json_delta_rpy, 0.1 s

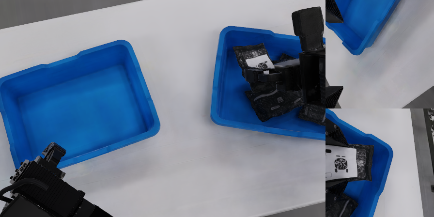R 583 -262 90, 50 24 -84, 8 -97 -23, 62. L 436 254 162, 28 31 -91, -72 70 1, 104. Camera 233 41 1067, 30 -7 -95, -22 -97 0

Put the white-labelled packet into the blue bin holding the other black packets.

{"right": {"position": {"x": 0.1, "y": 1.1, "z": -13.0}, "rotation": {"roll": -1.3, "pitch": 1.0, "yaw": 0.3}, "grip": 0.20}, "left": {"grip": 1.00}}
